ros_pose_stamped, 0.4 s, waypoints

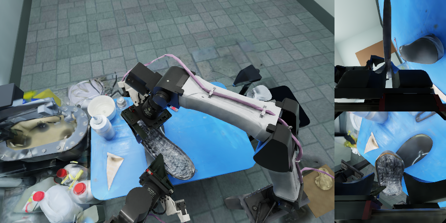R 341 32 309, 11 44 -89, 44 -83 -36, 86. L 245 20 286, 53 -76 -38, -1 45 -90, 10. Camera 115 47 860, 44 -17 -88, -36 -93 0
right_pose: {position: {x: 0.3413, y: 0.0317, z: 0.3094}, orientation: {x: -0.950, y: -0.209, z: -0.101, w: 0.210}}
right_gripper: {position: 0.0859}
left_pose: {position: {x: 0.2452, y: 0.0202, z: 0.2860}, orientation: {x: -0.149, y: 0.818, z: -0.505, w: 0.233}}
left_gripper: {position: 0.0104}

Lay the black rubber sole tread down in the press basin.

right_pose: {position: {x: 0.3305, y: 0.0037, z: 0.3494}, orientation: {x: -0.949, y: -0.211, z: -0.110, w: 0.205}}
right_gripper: {position: 0.0870}
left_pose: {position: {x: 0.2438, y: 0.0165, z: 0.2940}, orientation: {x: -0.140, y: 0.810, z: -0.515, w: 0.242}}
left_gripper: {position: 0.0000}
